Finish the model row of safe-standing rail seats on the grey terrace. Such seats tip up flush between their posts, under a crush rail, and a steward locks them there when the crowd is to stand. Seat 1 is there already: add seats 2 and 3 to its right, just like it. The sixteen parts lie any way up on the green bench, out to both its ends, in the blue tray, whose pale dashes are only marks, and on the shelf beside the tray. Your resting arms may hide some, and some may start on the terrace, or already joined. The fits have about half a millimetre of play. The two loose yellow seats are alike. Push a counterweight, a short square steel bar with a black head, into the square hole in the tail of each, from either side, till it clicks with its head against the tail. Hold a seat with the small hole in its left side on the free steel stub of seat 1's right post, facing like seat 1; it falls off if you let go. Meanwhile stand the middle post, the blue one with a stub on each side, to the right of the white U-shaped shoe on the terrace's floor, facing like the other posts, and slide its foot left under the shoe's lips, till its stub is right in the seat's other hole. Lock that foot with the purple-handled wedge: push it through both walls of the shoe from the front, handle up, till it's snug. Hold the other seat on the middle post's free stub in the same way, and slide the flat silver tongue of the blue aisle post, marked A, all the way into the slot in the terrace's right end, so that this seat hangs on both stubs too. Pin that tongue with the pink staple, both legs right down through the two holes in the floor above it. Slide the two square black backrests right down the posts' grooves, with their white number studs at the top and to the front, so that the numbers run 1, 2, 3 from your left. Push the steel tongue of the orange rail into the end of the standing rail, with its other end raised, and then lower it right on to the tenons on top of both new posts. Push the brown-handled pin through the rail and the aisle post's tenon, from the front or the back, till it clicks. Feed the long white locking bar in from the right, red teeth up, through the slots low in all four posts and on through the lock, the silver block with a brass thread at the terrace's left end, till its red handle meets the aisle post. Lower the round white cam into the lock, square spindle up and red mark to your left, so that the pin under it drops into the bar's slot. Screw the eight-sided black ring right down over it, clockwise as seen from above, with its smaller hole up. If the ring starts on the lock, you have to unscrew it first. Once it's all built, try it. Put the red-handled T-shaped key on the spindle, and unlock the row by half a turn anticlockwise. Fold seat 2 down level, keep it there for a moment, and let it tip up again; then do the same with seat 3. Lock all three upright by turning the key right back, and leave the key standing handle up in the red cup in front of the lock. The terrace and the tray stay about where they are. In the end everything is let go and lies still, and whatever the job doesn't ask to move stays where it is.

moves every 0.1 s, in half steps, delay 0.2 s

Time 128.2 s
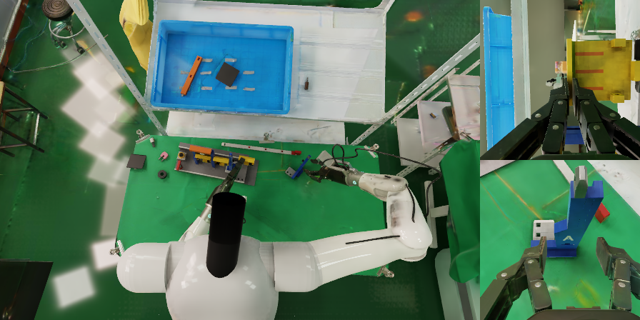C572 R581810340452577542565499576053e618699254 L508796343552500585500600500005e417770229

R496510497 L486512488
R498504498 L493504493
L499500496
hold
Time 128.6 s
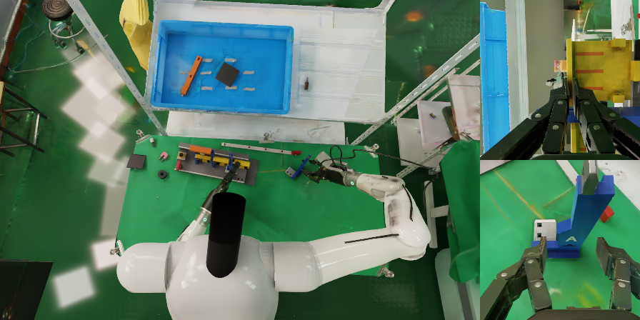C572 R580812339452577542565499576053e618699255 L504800340552500585500600500005e414769229

hold
hold
hold
hold
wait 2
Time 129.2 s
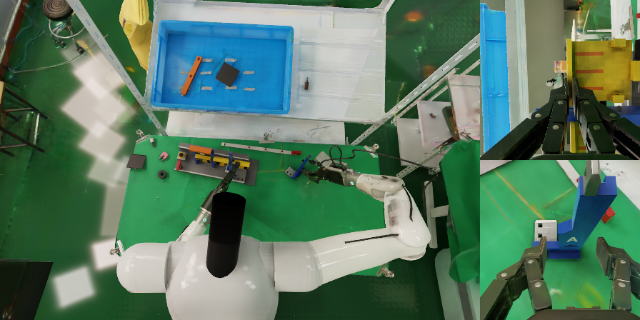C572 R580812339452577542565499576053e618699255 L504800340552500585499600500005e414769229

hold
L500502500498500500496
L500504500
L498506500
L496506501
L491504503
L490502502
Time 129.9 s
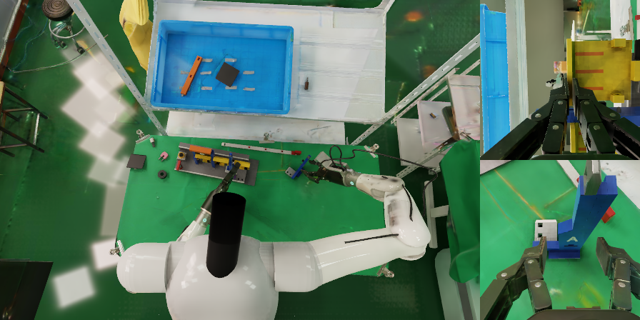C572 R580813339452577542565499576053e618699255 L504800340553500585500600500005e414768229

L490500502
L491500505
L491498505
L489498504
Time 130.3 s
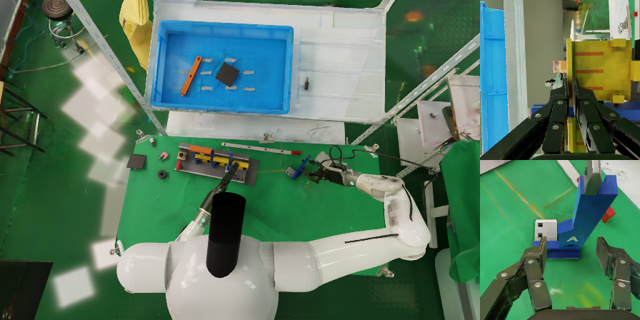C572 R580813339452577542565499576053e618699255 L502800340553501585500600500005e413768229

L489500504
L500500500
hold
hold
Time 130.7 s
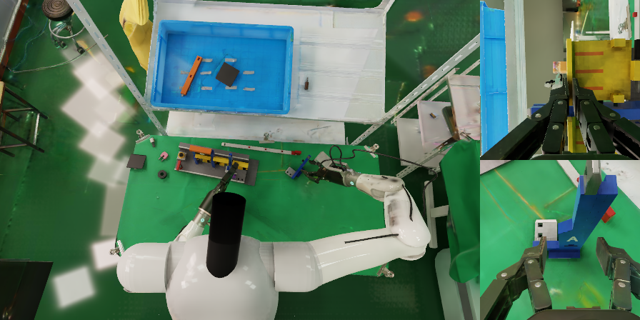C572 R580813339452577542565499576053e618699255 L502800340553501585500600499005e412768229

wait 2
L497500504
L495500505
L495500507
L495498509498500498496
L497498510
L499498508
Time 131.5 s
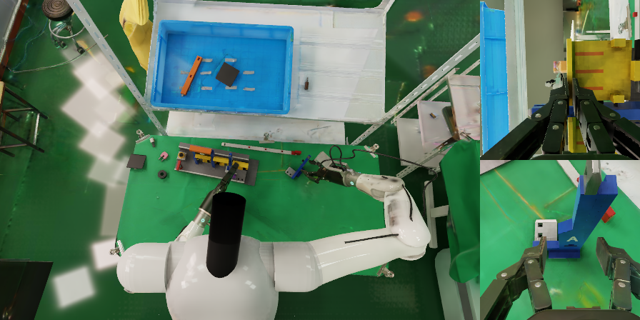C572 R580813339452577542565499576053e618699255 L502800340553501585500600499005e412768229

L497498504
L493498505
L491498505
L491498503
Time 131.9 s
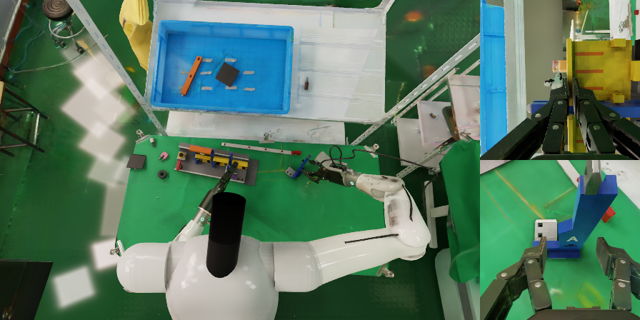C572 R580813339452577542565499576053e618699255 L501800341553501585501600499005e412768230

L492500501
L494500499
L494500501
L494500501
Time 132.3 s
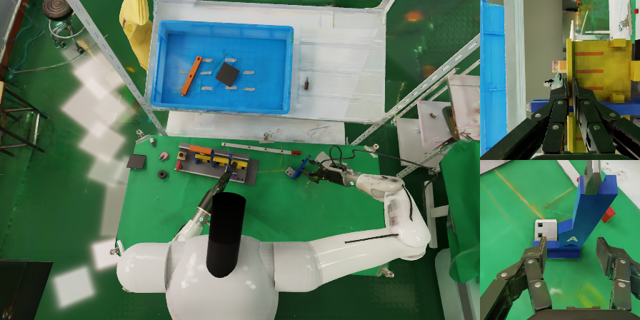C572 R580813339452577542565499576053e618699255 L501800341553501585501600499005e411768230

L496500501
L496500501
L500500500
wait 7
R495518505
R492536511500498502500
R491526509
R489520508
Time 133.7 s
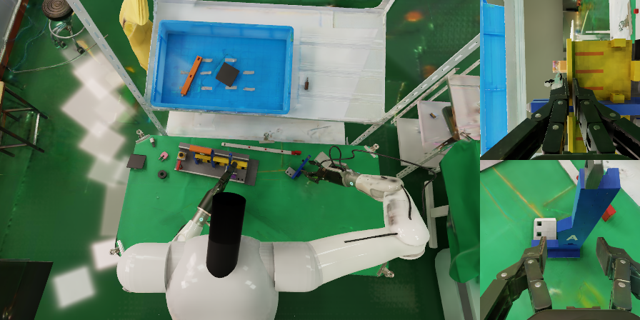C572 R580815340452577542565499576053e617700256 L501800340553501585501600499005e411768230

R488522510
R489526508
R493514507
R495512505
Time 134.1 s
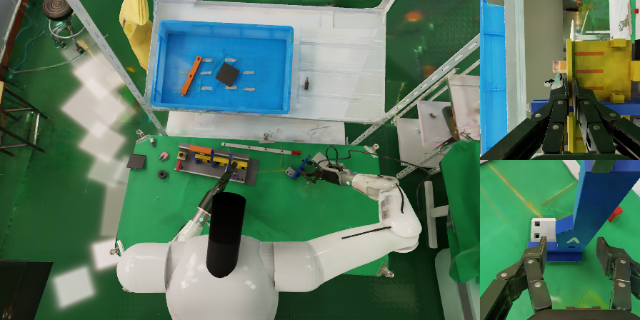C572 R578821341451577541564500577053e616705260 L501800340553501585501600499005e411768230

R495512507
R493514507
R493512507
R493512507
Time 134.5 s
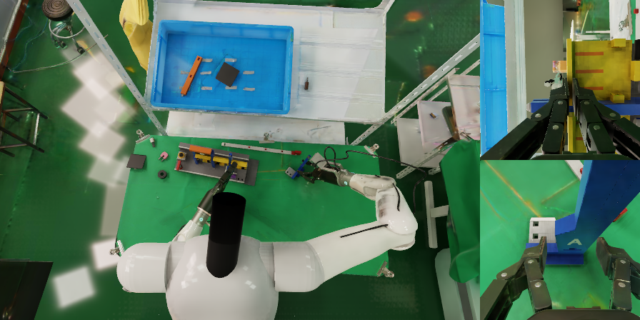C572 R577824342451577541564500577053e615707262 L501800340553501585501600499005e411768230

R495512505
R497506506
R497502504
R497500504
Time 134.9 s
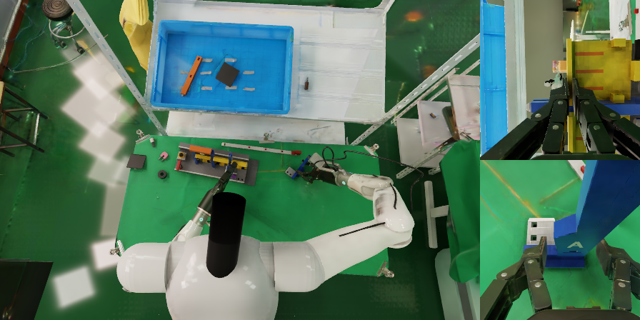C572 R577826342451577541564500577053e614708263 L501800340553501585501600499005e411768230

R495500503
R497498504
R498498502
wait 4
R498500502500500502460
R500500502500500502460
R500500498500500500460
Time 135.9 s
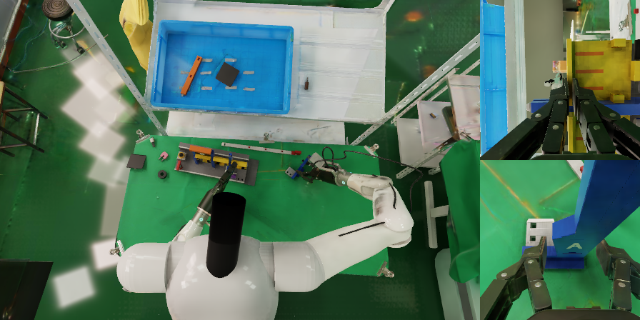C572 R577826343451577541564500577048e614709263 L501800340553501585501600499005e411768230

R500500498500500500467
R500500498500500500467
R502500500500500500467
hold
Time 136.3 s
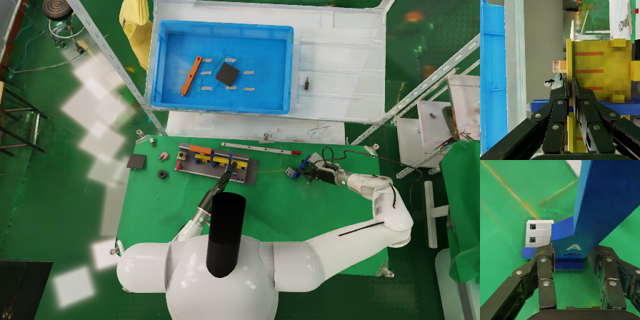C572 R576826343450576541564500577034e614709263 L501800340553501585501600499005e411768230

hold
R498494502
R500488502
R502464502
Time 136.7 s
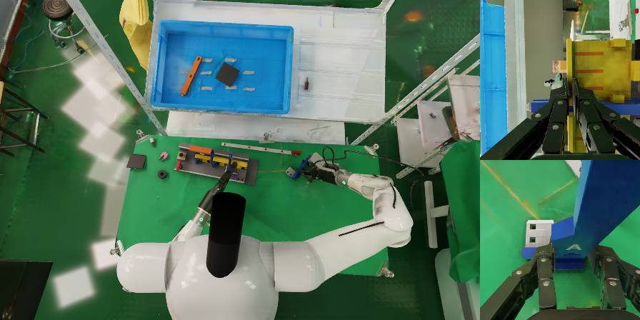C572 R576826343450576541564501577034e614708263 L501800340553501585501600499005e411768230

R502446502
R503438505
R506438503
R504462501
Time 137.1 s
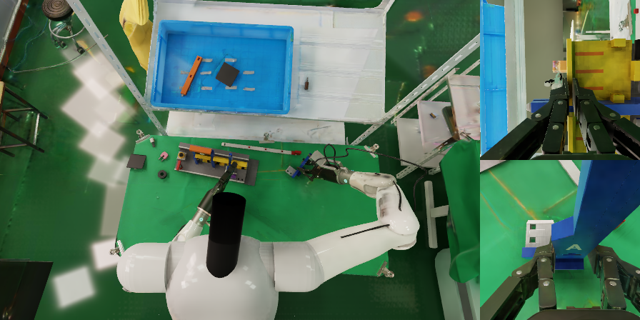C572 R576818343450576541564501577034e616704261 L501800340553501585501600499005e411768230

R502488502
hold
hold
hold
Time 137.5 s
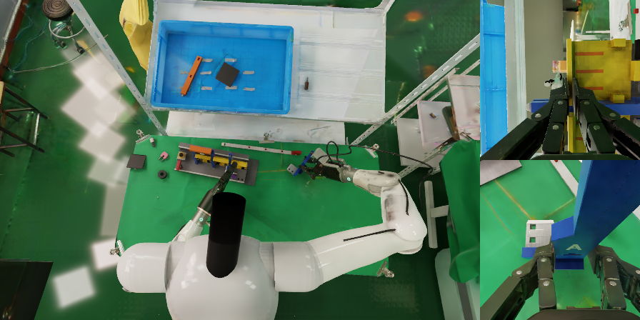C572 R576812343450576541564501577034e617700259 L501800340553501585501600499005e411768230

R458506498500486500490
R414514495500472500490
R386516493500464502490
R388514491500464500490
R390514490500466500490
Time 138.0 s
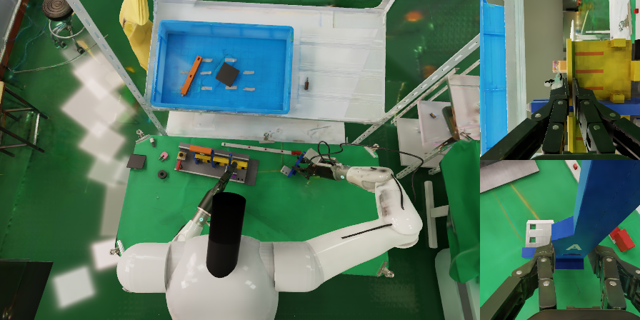C572 R563815342444576533551501586034e614702266 L501800340553501585501600499005e411768230

R390514490500466500490
R390516490500466498490
R392514490500466498490
R423512490502480498490
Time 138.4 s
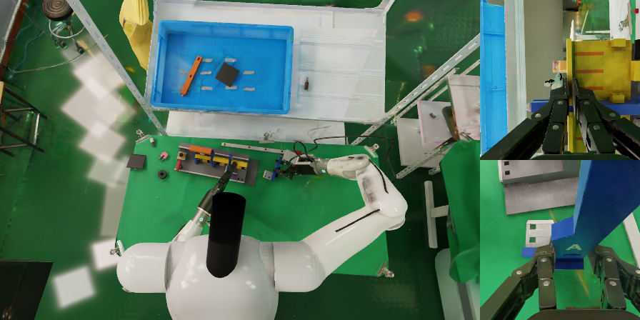C572 R543818340439577520532501595034e609705276 L501800340553501585501600499005e411768230

R453512491502494500490e493512507
R475514492
R479512495
R482508495
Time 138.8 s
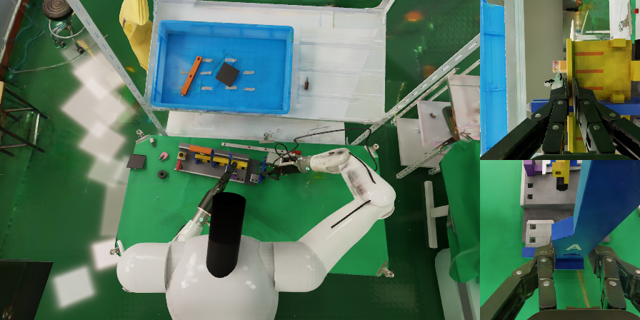C572 R529821338438577514521500598034e604707283 L501800340553501585501600499005e411768230

R487506494
R494504497
hold
hold
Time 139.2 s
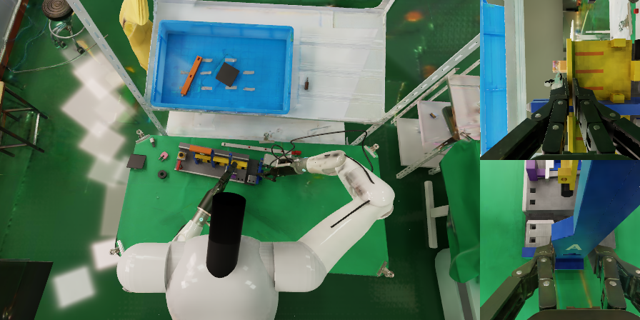C572 R526822337437577514521500598034e604708283 L501800340553501585501600499005e411768230

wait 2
R496504499
R494506501
R492508501
R492508501
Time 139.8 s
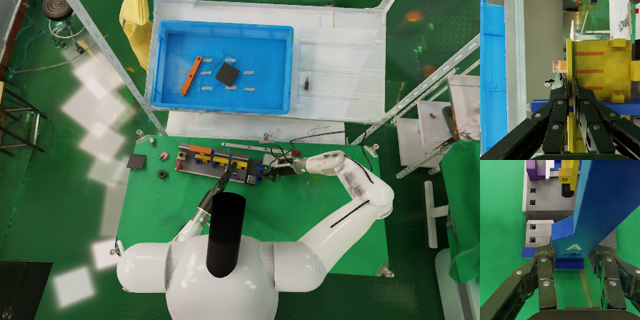C572 R526823337437577514521500598034e604708283 L501800340553501585501600499005e411768230

R494506501
R493506503
R495504503
R496500501
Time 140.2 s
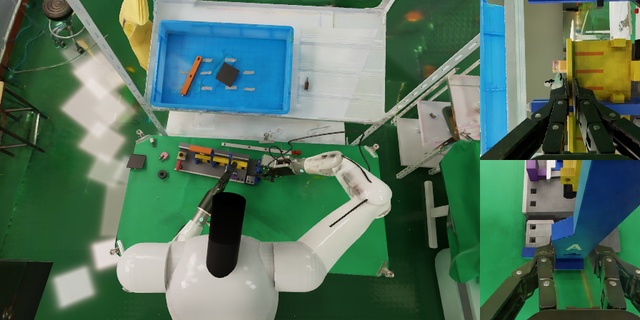C572 R524824337438577513521500598034e603709284 L501800340553501585501600499005e411768230

hold
hold
hold
hold
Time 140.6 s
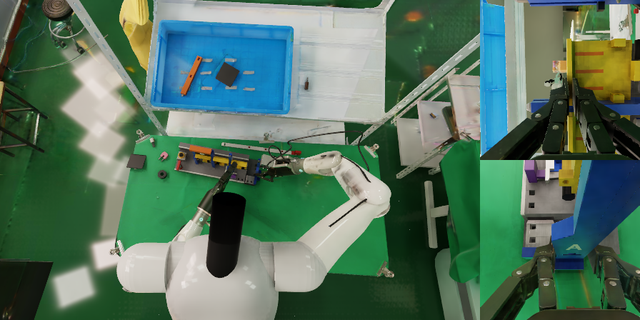C572 R524824338437577514521500598034e603709284 L501800340553501585501600499005e411768230

hold
R498500500
hold
R496500501
R493500503
R490500502
R490500502
R490500502
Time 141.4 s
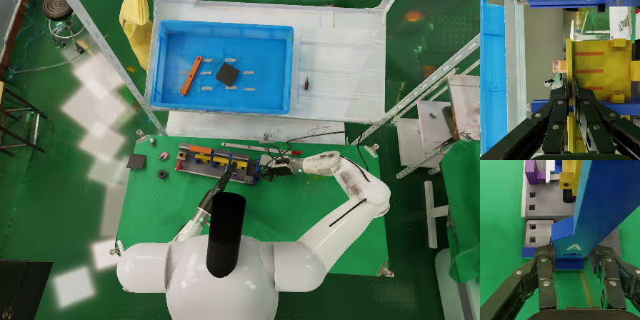C572 R523824338437577514521500598034e602710285 L501800340553501585501600499005e411768230

R491500503
R491500503
R487500504
R485500504498498500490
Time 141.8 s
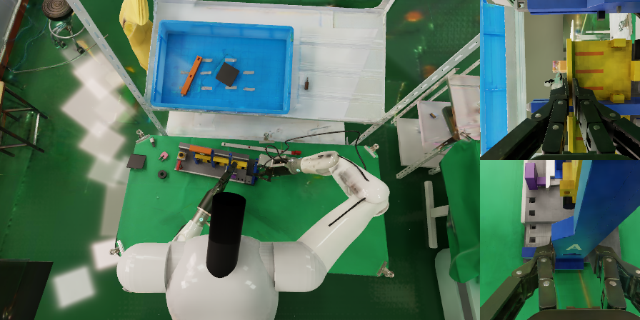C572 R521824338437577514521500598034e602709285 L501800340553501585501600499005e411768230

R490500502
R490500502
R488500502
R488500502
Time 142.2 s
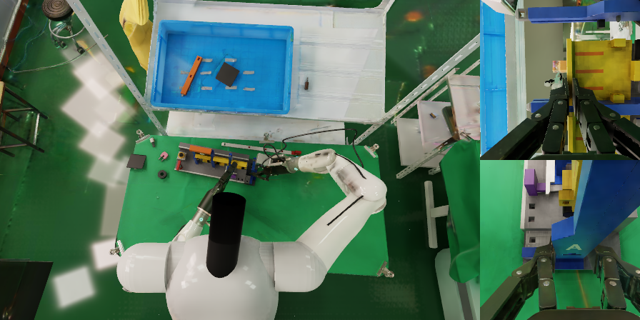C572 R519824339437577513521501598034e600710287 L501800340553501585501600499005e411768230

R488500502
R486500502502500502490
R490500502
R490500502
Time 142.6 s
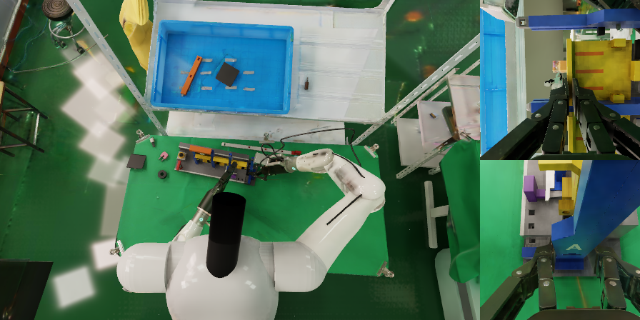C572 R517824339437577513521501598034e599710288 L501800340553501585501600499005e411768230

R487500504
R490500502
R490500502
R486500502
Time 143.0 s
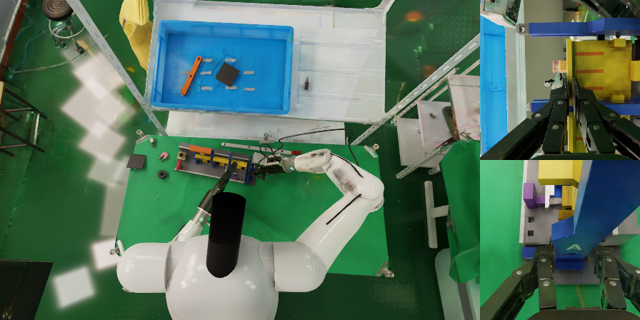C572 R515824340436576513521500598034e599710288 L501800340553501585501600499005e411768230

R500500500
hold
hold
hold
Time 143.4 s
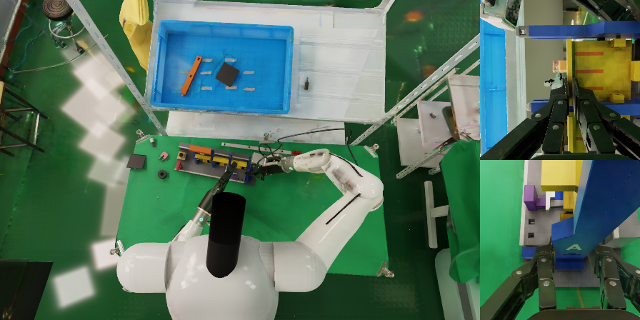C572 R514825340437576513520500598034e599710289 L501800340553501585501600499005e411768230

hold
R496500501
R491498505
R491498505
R500500500
hold
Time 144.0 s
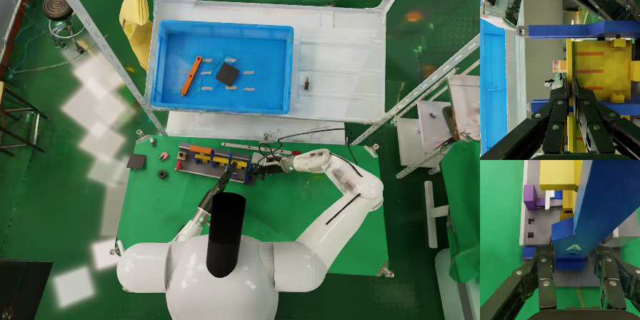C572 R514825340437576513521501598034e599710289 L501800340553501585501600499005e411768230

hold
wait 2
R493498503
R487498504
R487498504
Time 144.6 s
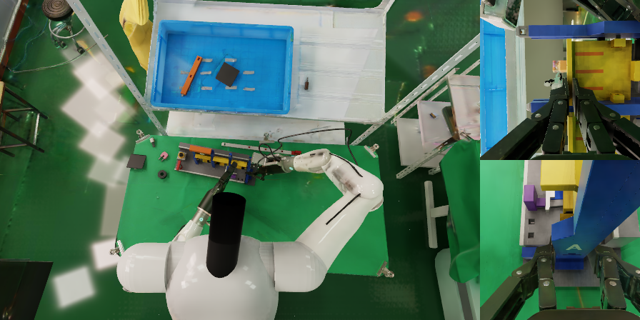C572 R514825340437576513521500598034e599710289 L501800340553501585501600499005e411768230

R500500500
R500500500
hold
hold
